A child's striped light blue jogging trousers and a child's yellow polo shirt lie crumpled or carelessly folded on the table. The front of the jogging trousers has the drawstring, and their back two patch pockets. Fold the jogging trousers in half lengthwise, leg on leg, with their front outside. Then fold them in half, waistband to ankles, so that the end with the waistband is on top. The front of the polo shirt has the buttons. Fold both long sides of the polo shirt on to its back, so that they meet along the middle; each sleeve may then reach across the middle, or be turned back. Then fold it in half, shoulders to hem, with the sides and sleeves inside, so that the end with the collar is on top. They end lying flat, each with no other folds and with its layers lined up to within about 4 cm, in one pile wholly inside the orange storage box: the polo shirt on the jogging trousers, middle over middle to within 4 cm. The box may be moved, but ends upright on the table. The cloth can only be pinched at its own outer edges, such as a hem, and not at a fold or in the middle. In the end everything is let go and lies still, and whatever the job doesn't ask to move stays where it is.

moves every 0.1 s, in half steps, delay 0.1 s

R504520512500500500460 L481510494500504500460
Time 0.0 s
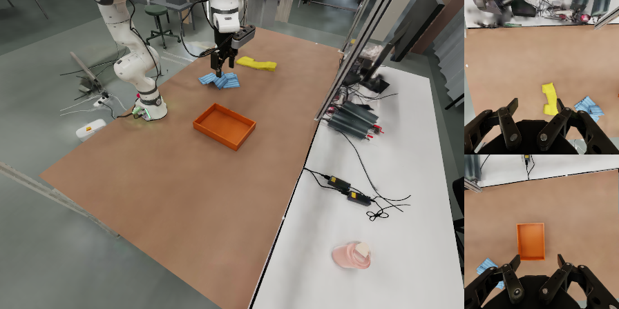C555 R493613425503600496446499416087e386558481 L629608646496600496450495414088e528562704

R505540525500500500460 L463518489500510500460
R514584551500500500460 L421538477499520498460
R519618577500502500470 L385552468499528496470
R521644597502502499486 L348562464499534496486
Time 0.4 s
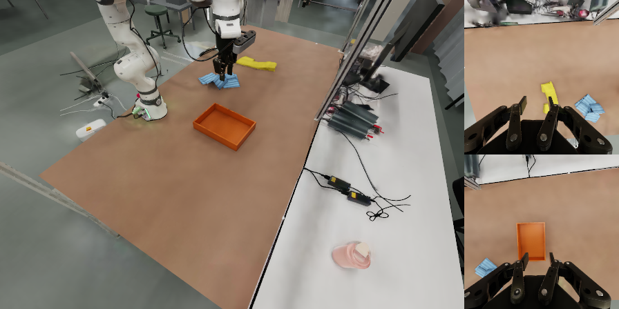C555 R495620428502600497447498415050e386558482 L625612643495600496446494416051e526562705

R518656610502502499493 L326568467498538494493
R514656612 L318572473498540494500
R511654611502504499500 L320576476498540494500
R512652609 L323578477497540495500
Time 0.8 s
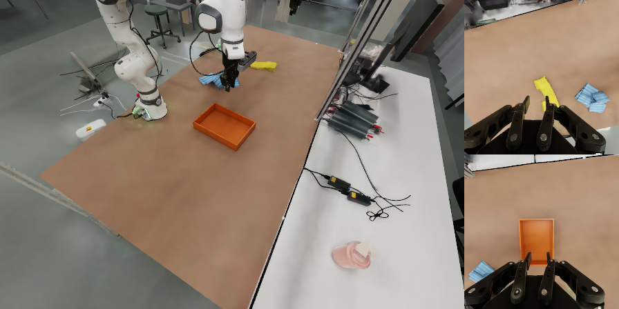C555 R499644443501600497448498415040e387559483 L603622635495600498431496428040e512558710

R517652605503504498500 L325578473497538495500
R521656604504504499500 L329578470495538496500
R526660604504504499500 L332576468495538496500
R528658600504506499500 L334574467493540497500
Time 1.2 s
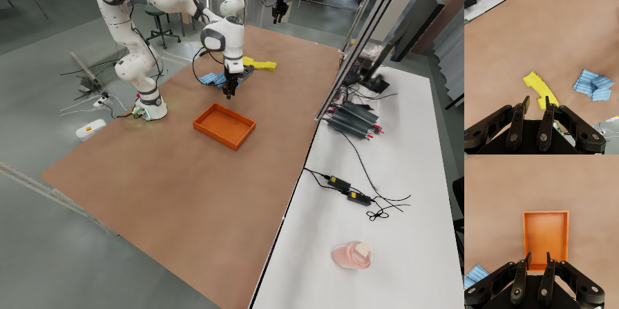C555 R501668458501600497448498415040e391559484 L578635628496600500418497442040e499557716

R530654599504506499500 L336574467493540497500
R525626578 L339572468493540497500
R522598560 L341572467495538496500
R516554530 L342570466495538496500
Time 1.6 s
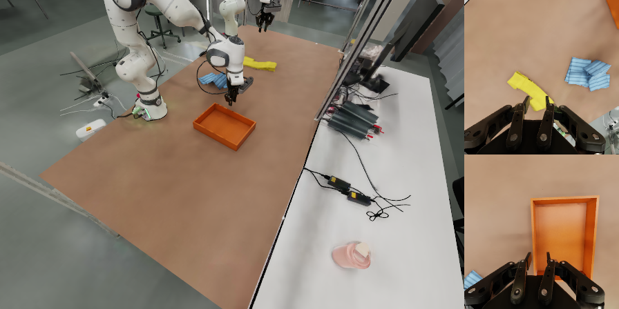C555 R504690473500600500447500415040e402562482 L554647621497600501408497460040e492558721

R511522512 L342570466495538496500
R507500500 L344570465493538497500
R508490497 L346570463494538499500
R508490497 L347570462494538499500
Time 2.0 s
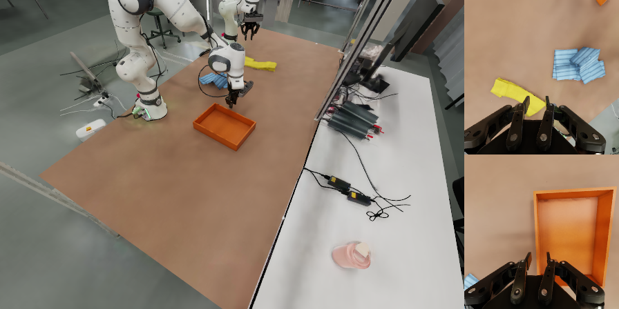C555 R505696476500600501446501416040e407564481 L529659615499600501402499479040e489558723

R508490497 L348570459497538499500
R506492498 L352572454498538501500
R503492501 L354576451499536503500
R501494502 L379566455499526506500
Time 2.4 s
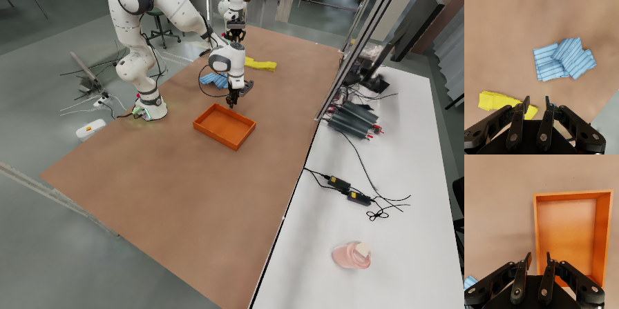C555 R506696475501600500446500416040e407564481 L507669610502600500400502500040e488558721

R498496501 L405554461502520506500
R497496499 L446532472501510504500
R497498499 L477514477
R497498499 L494500480
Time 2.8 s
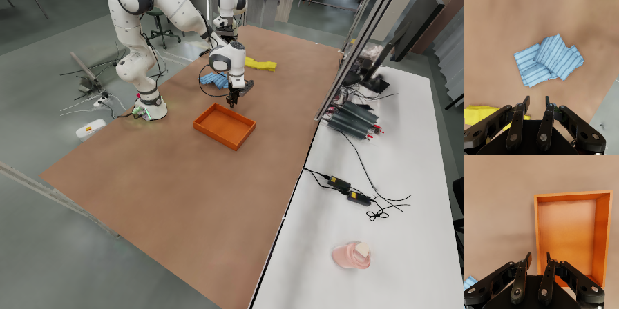C555 R507695476501600499446500416040e407564481 L492677606499600501401499511040e491558715

R496500501 L500496486
R496500501 L501494487
R496500501 L501496487
R494500499 L502496489
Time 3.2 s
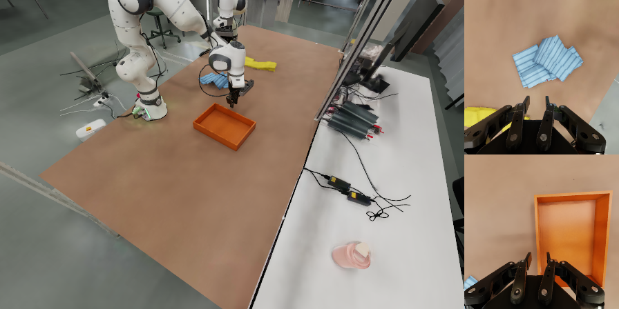C555 R507695476501600499446500416040e407564481 L492677605499600500401499512040e492558714

R494500499 L502500492
R494500499 L501502494
R494502499
R496500501
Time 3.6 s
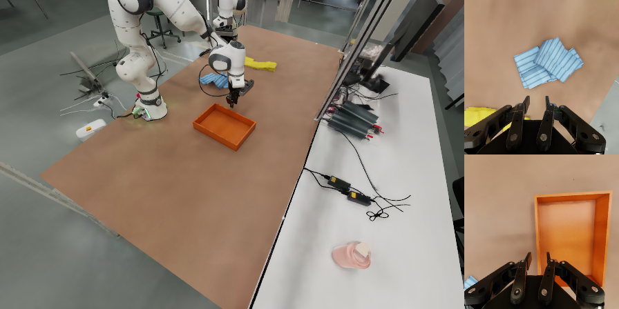C555 R506695476501600499446500416040e407563481 L492676604499600500401499511040e492558713

R497500499
hold
hold
hold
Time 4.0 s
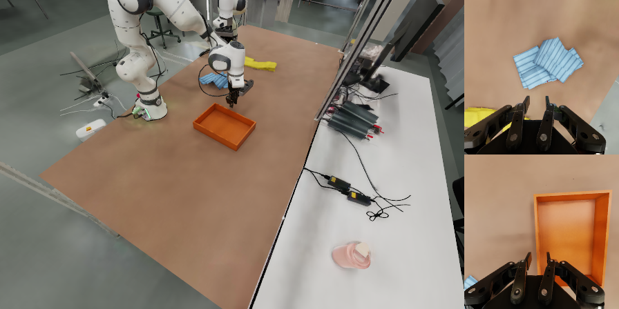C555 R506695476501600499446500416040e407563481 L492677604499600500401499511040e492558712

R503524501
R506546501501498502500
R512582504
R522614504
R526618506
R526612506501498502500
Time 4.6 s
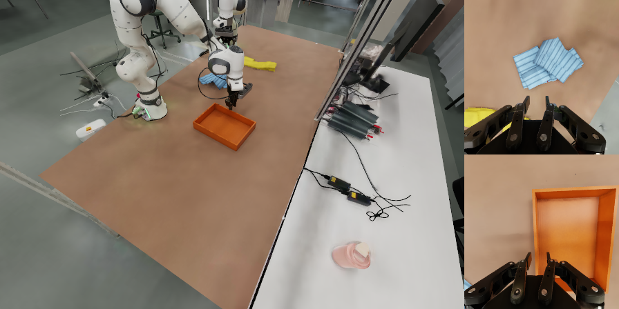C555 R505702476501600498446499416040e410565480 L492677604499600500401499511040e492558712

R524594503
R524576500
R526550499
R526532499
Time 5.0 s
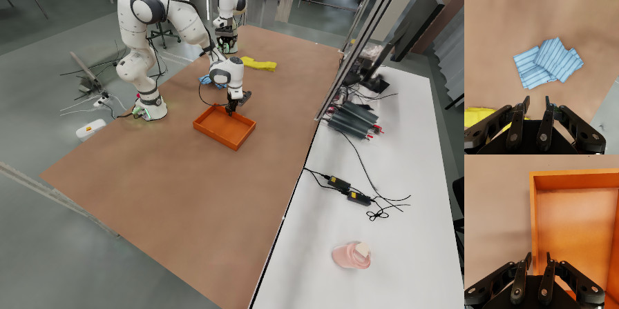C555 R505715477499600499447498415040e418569478 L492677604499600500401499511040e492558712

R526522499
R525516497
R520516498502502499460
R513516498503500501460
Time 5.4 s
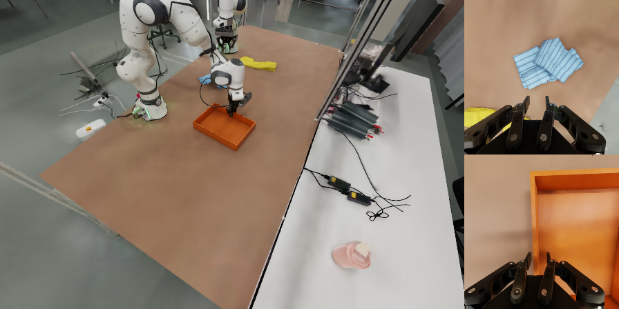C555 R507716477500600499447499415039e420571477 L492677604499600500401499511040e492558712

R507512500503500501460
R503506501500500500477
R496498498500500500490
R494496499500500500490
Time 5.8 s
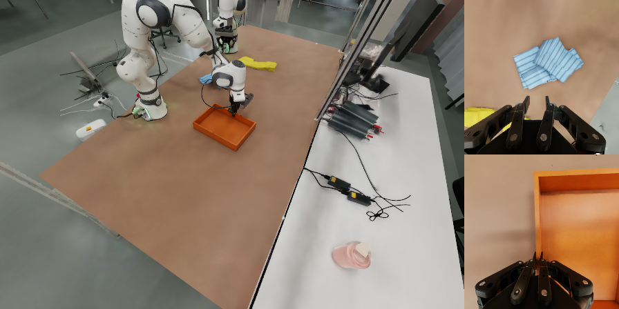C555 R509718477500600499447499415009e422572477 L492677604499600500401499511040e492558712

R494496499500500500490
R494496499
R494496499
R494496499
R494496499
R494496499
R494496499
R494496499
R494496499
R494496499
R494496499
R494496499
R494496499
R494496499
R494496499
R494496499
R494496499
R497496499
hold
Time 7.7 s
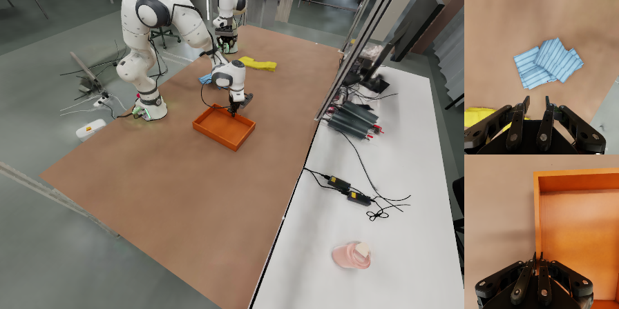C555 R508718476500600499447499415009e422572477 L492677604499600500401499511040e492558713

hold
R503496501
R504496499
R504482499
R504468499
R509452499500506500490
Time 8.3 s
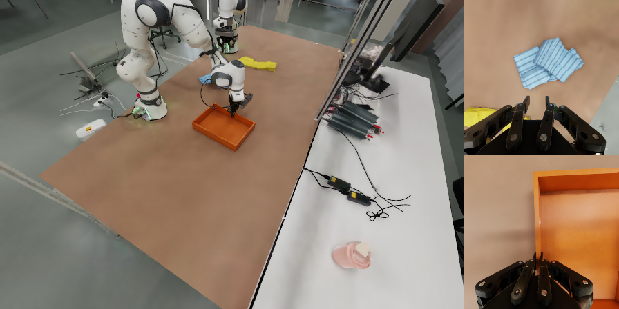C555 R507718476500600499447499415009e421571477 L492677604499600500401499511040e492558713

R512436499500512500490
R522442500503526501490
R528452498501538502490
R535464495501548502490
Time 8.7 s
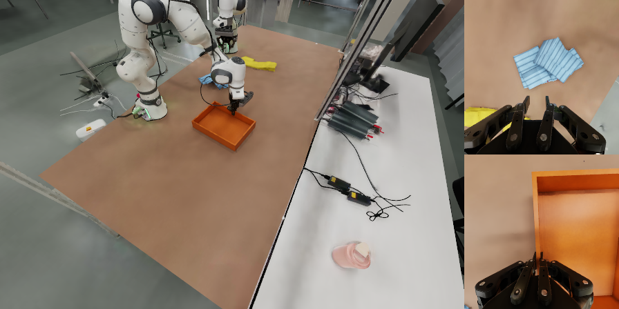C555 R508712475500600499441500419010e419570477 L492677604499600500401499511040e492558713

R542474490501552502490
R545482488501554502490
R545486488499554503490
R545492488499554503490
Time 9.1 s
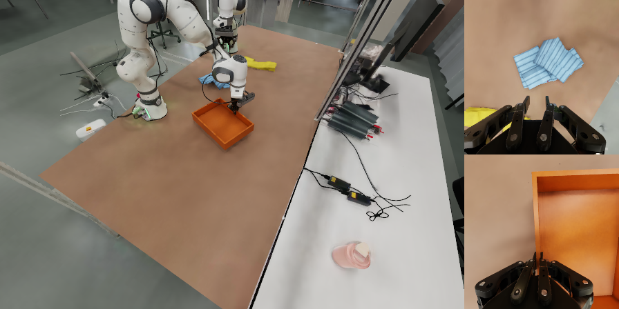C555 R511709472501600499423500437010e418569477 L492677604499600500401499511040e492558713

R546498490499554503490
R545502488502556503490
R541504486502556503490
R537504484502556503490
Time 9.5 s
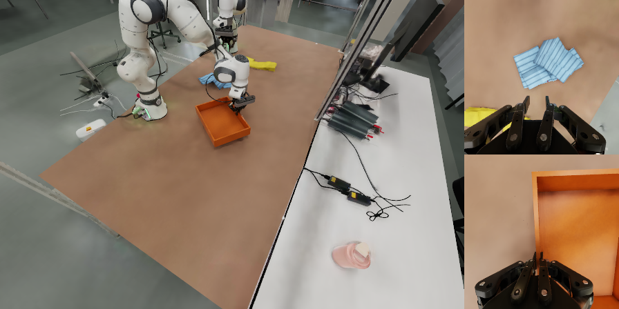C555 R514708469501600499408500460010e419570478 L492677604499600500401499511040e492558713

R535504480501554504490
R531504481501554504490
R528506481501554504490
R525508483502552503490
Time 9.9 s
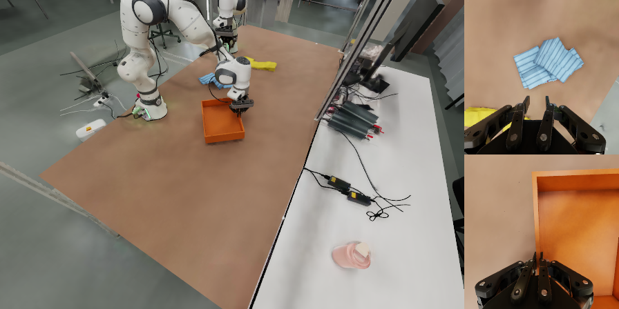C555 R516708465501600498401501487010e420571477 L492677604499600500401499511040e492558713

R521510485502550503490
R521516488502542503490
R523520491502536503490
R525528497502524503490
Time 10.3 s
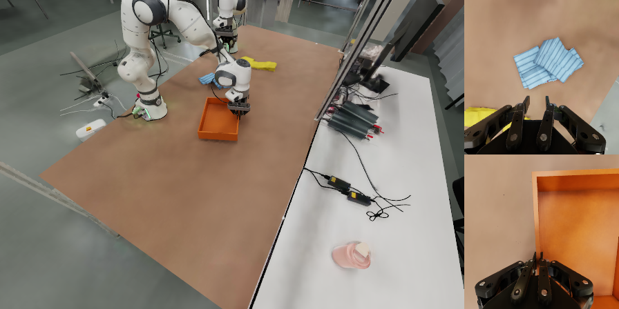C555 R515709461500600499401500511010e421571477 L492677604499600500401499511040e492558713

R526532502501516502490
R528534505501508502490
R529528507
R527526508
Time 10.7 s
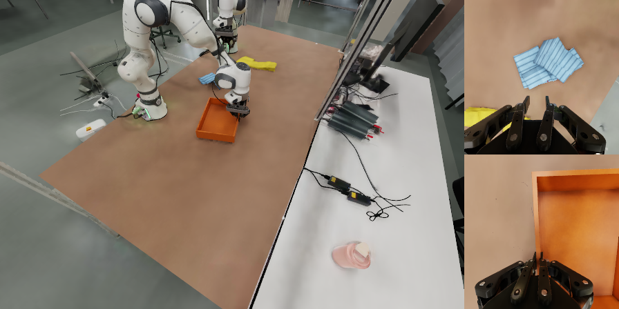C555 R515712460499600499402499518010e423572477 L492677604499600500401499511040e492558713

R527524508
R527524508
R527524508
R527518508
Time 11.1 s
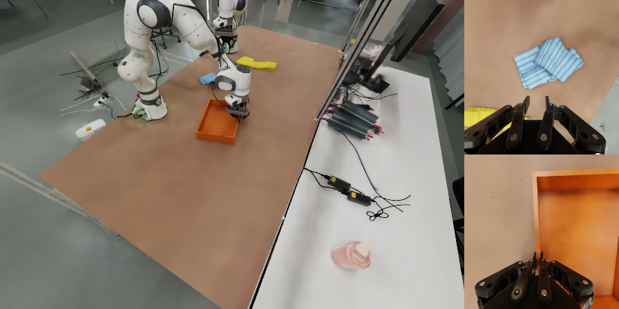C555 R515715460499600499402499518010e425574476 L492677604499600500401499511040e492558713

R527514508
R527512508
R527512508
R526512506
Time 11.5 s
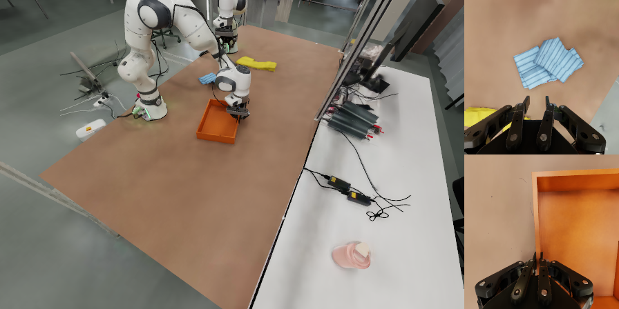C555 R515716460499600499402499518009e426574476 L492677604499600500401499511040e492558713

R521510505
R514508503
R504504499
hold
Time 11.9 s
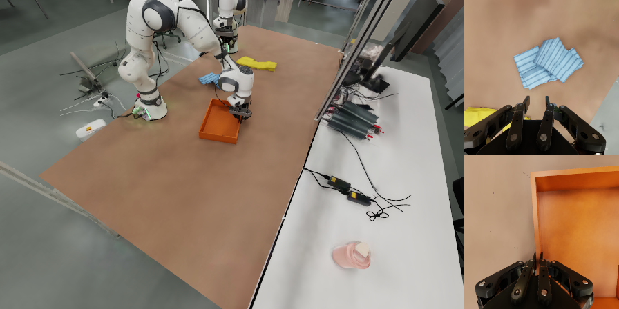C555 R519717461499600500402499519009e428576477 L492677604499600500401499511040e492558713

R496498498
R494498499
R494498499
R494498499
R494498499
R494498499
R494498499
R494498499
R494498499500500500530 L504508495499510503500
R494498499500500500530 L509516489497522507500
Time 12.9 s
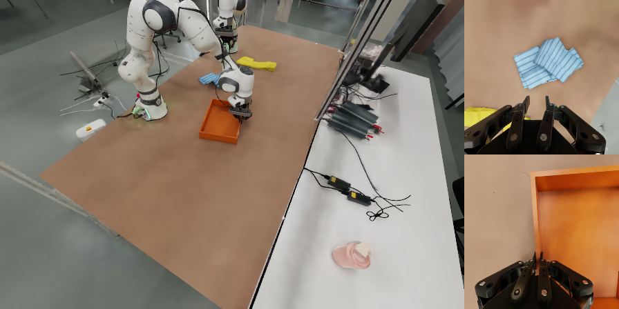C555 R519718461499600500402499519009e428577477 L492677604499600500401499512040e492558713

R494498499500500500530 L523536477492542513500
R493498500500500500519 L530554462489558520500
R494502502500500500506 L532572451485572525500
R492504503 L532586444483578529500
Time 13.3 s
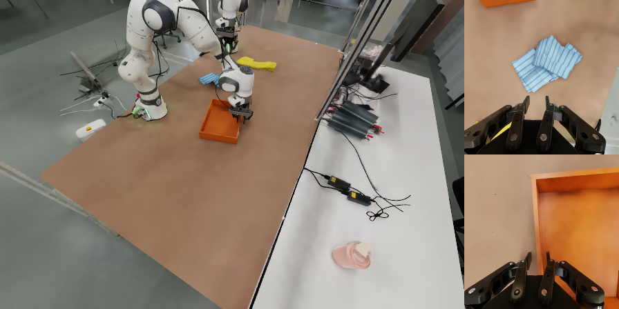C555 R519717461499600500402499520039e428576477 L497679603496600497406497535040e494558711

R492482503 L527596437479582529500
R497458502 L528600435476584529500
R488426511501490502490 L528596435474580525500
R478402520504482502490 L528592435474576523500
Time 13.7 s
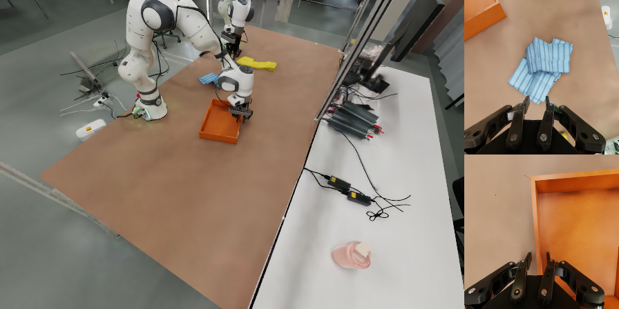C555 R519715461499600500402499520039e426575477 L503689597482598492431493572040e502558702

R447412546508456502490 L523574438476560519500
R424430570514434503500 L518558441480546516500
R401456588519416499500 L509540453486526512500
R391470595522408500500 L503526462491512508500
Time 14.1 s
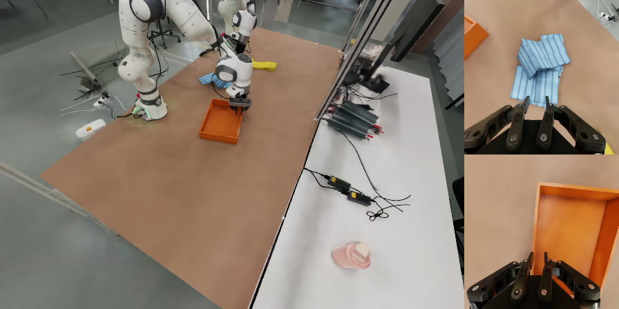C555 R513703467498600503400498498029e417569479 L507698592472595490459498591040e509561692

R388476595521404495500 L496518469496502508500
R391476595523402494500 L493512473497498507500
R402476597522402490500 L494512477497496507500
R410474599524402488500 L492514479499496506500
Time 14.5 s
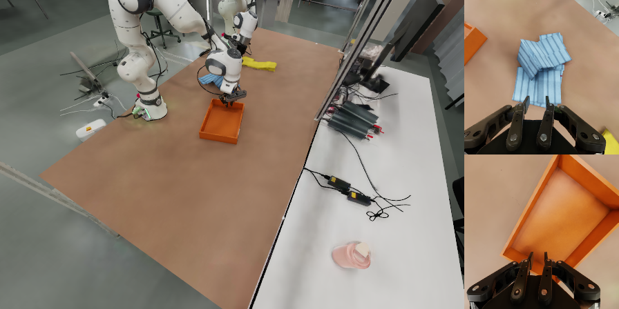C555 R497700482495599514412503452029e406563482 L508699590470595489463499593040e511562690

R427478602523404484500 L495516482499498506500
R439480605525404483500 L497514485
R457486613525404480500 L499510488
R468490619526404477500 L501504494
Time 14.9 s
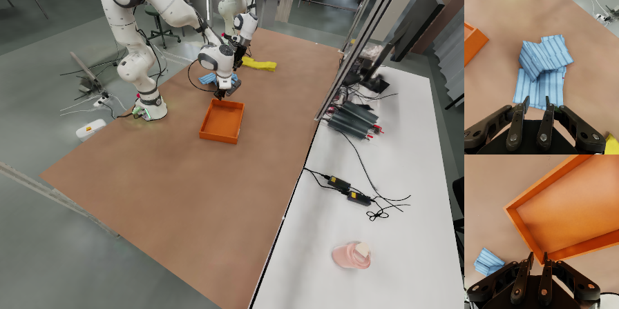C555 R486698497493597524446516417029e397560486 L507701588468594488462499593040e513563688

R487496626528406473500
R498500630528406473500 L499496503
R515504633529406472500 L501494504
R528510639530406469500 L501494504
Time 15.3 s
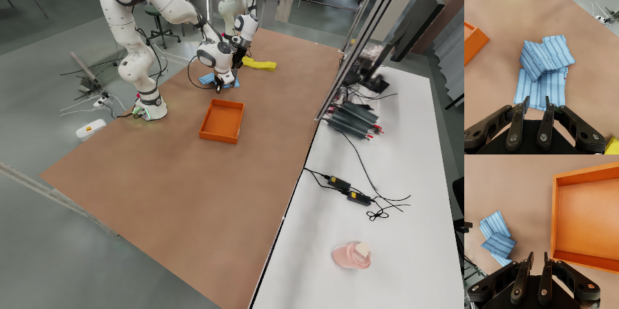C555 R482697515492594533493532406029e396560489 L507702587467594488462499593040e514564686

R544518645532408468500 L502494506
R557524648534410469500 L502494506
R564530648535414466500 L502494506
R567532646535416466500 L502494506
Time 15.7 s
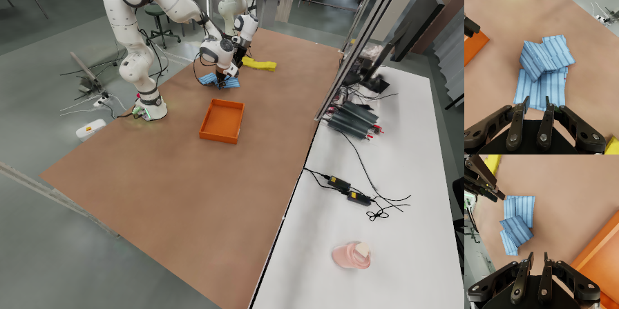C555 R483697534489591541541541419029e401562490 L507702587467594488462499593040e514564686

R561530623531432471500 L502494506
R553526602526448477500 L502496506
R545518569519468485500 L502496506
R535512544513484491500 L500498507
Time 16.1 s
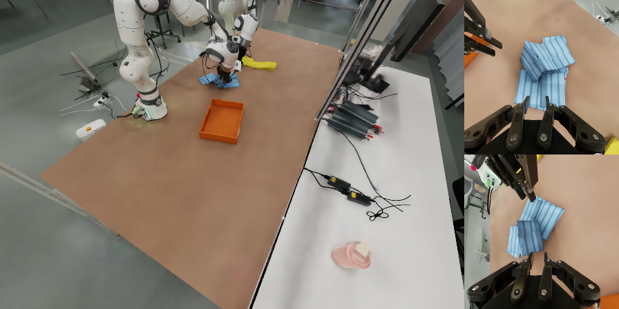C555 R487701549486587548571542444029e411566491 L507701587468594488462499593040e514564686

R529506528508492494500 L498500508
R526504523507496495500 L498502508
R525502522505498497500 L499502506
R522502521506498498500
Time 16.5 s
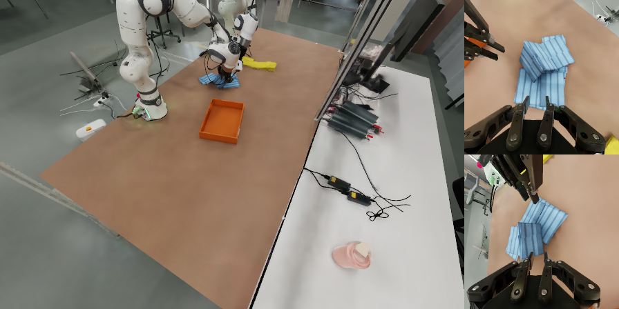C555 R489701551486586549574542448029e414567491 L507701588468594488462499593040e513563687

R519504521
R515506514
R508508509
R504504502
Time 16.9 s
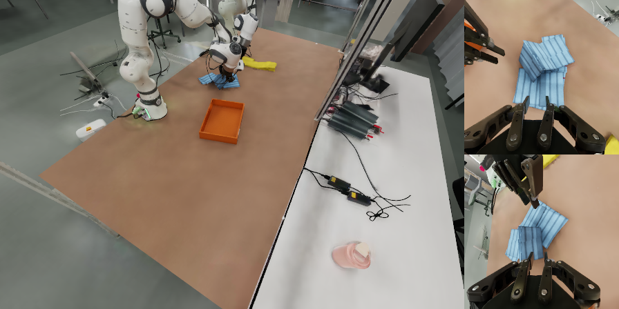C555 R491701554486585551575543449029e416568491 L507701588468594488462499593040e513563687

hold
R499496498
R498494497
R498496497
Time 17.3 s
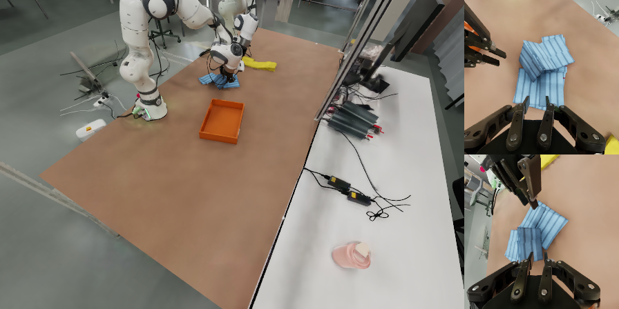C555 R492702554486585552575543450029e418569491 L507701588468594488462499593040e513564687

R495496496
R495496496
R495496496
R495496496
R495496496
R490514500499498498500 L498518501
R485534503498496497500 L497538502
R479560508498492497500 L496564505
R475580513498490497500 L495588506
R477580516500492500500 L494590502
R483574517 L492584498
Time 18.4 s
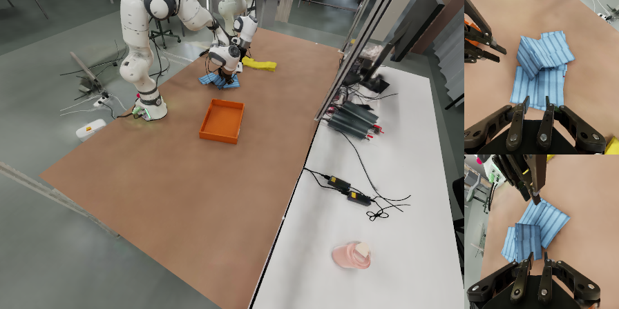C555 R489708554486586550577541451029e419570491 L508706590469594488462499592040e515565685

R487564516 L492570491
R490554514 L493558490
R490548514 L494552487
R489546515 L494550487
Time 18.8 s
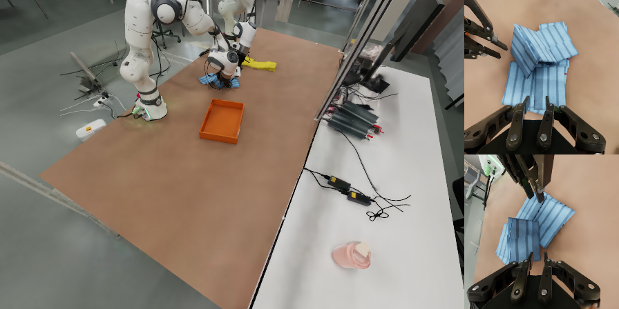C555 R487715556485586550578541452029e424573492 L507714591468594489462498592040e518568680

R492536513 L495540486
R492528510 L494532485
R496520508 L494524485
R497516507 L496520483
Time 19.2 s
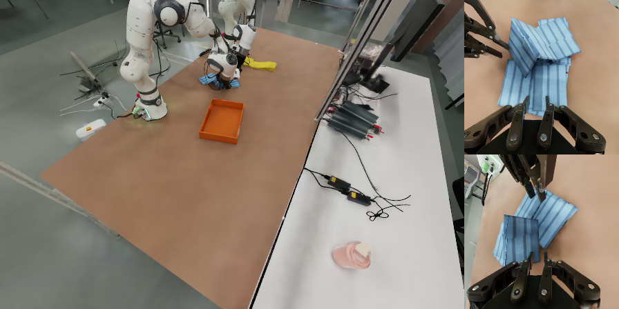C555 R486719557485585550578541453029e426574492 L507718591468594489462498592040e519569678

R499514506500498500471 L496518483497500499460
R499514506500498500471 L496518483497500499460
R499514506500498500471 L495518486497500499461
R499512506500500500488 L496516491500500500478
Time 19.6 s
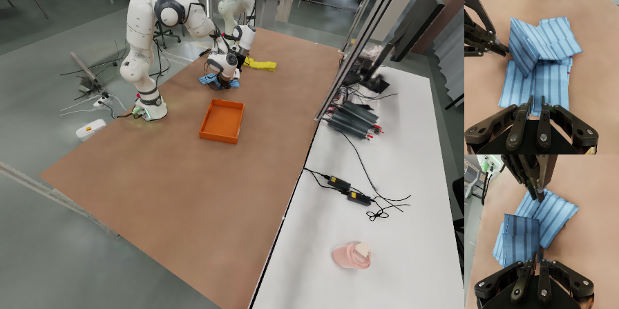C555 R486719557485585550578541453006e427575492 L507718590469594488462499592017e520570677

R502508503 L499510496500500500489
R504504502 L500508500501500502489
R504498502 L499508503503500501489
R504496502 L498508504
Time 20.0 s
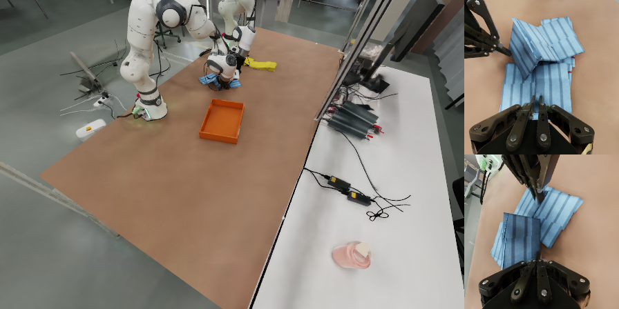C555 R485721557485586549578541453000e428576492 L507719589468594487461500592012e520571676

R504496502 L499506506
R503496501 L499506506
L499506506
L499506506
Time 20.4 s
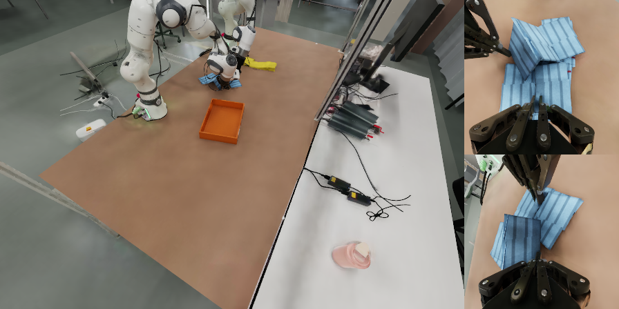C555 R486721557485586550578541453000e428576492 L507719588468594487461500592012e520571675

L499506506
L499506506
L499506506
L499506506
L499506506
L499506506
L499506506
L500506507
L498506508
L498506508
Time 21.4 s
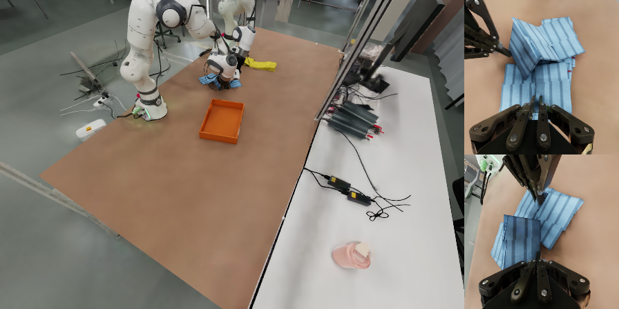C555 R486721557485585550578541453000e428576492 L507719588468594487461500592012e520571675

L500506507
L500506507
L500506507
L498506508
R500490500500500500530 L500506507
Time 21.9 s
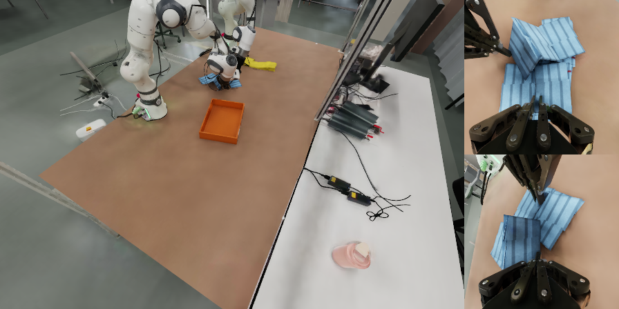C555 R486721557485585550578541453000e428576492 L507719588468594487461500592012e520571675

R500480500500500500530 L500506507
R500480500500500500529 L500506507
R501482497500500500516 L500506507
R499484496 L500506507
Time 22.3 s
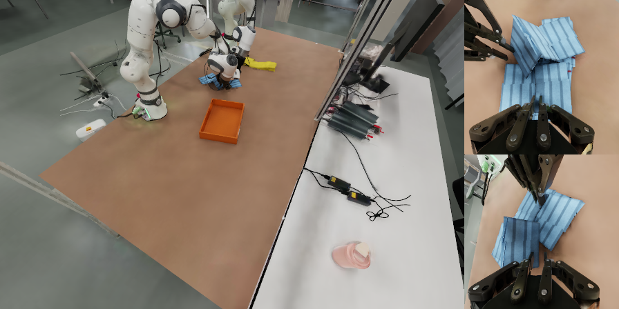C555 R486720558485585550578542453028e428576492 L507719588468594487461500592012e520571675

R497488495 L498506508
R492496496 L500506507
R489502495 L500506507
R486508497 L500506507
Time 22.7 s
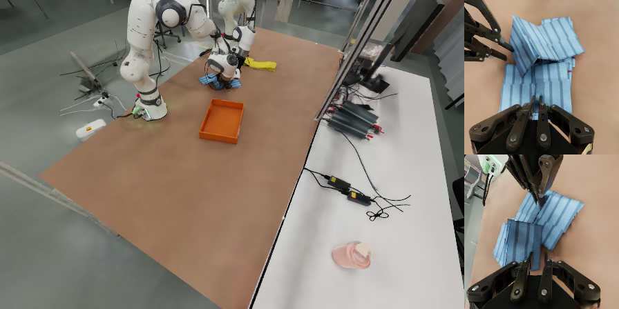C555 R486719558485585551578542454030e427575492 L507719588468594487461500592012e520571675

R482516498 L498506508
R483514497 L498506508
R486514497 L498506508
R489512495 L498506508
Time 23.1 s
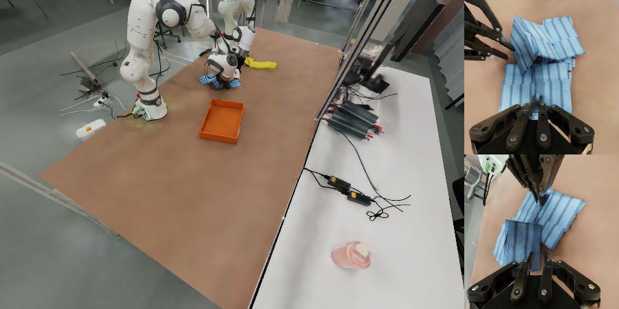C555 R485720558484585551578542453030e427575492 L507719588468594487461500592012e520571675

R492512496 L500506507
R493512497498500497470 L500506507
R493510497498500497470 L500506507
R493510497499500498471 L498506508
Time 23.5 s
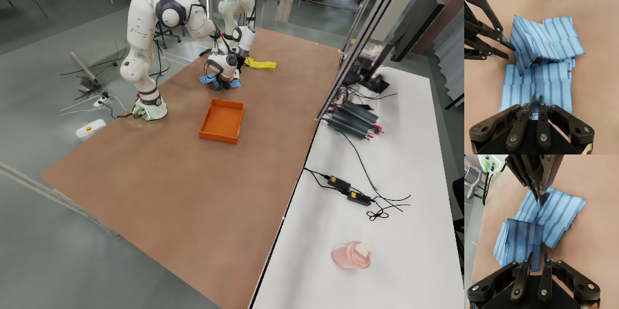C555 R485720558484585550578542453021e427575492 L507719588468594487461500592012e520571675

R496506498499500498487 L498506508
R499504498499500498488 L498506508
R501504497499500498488 L498506508
R498504497 L498506508
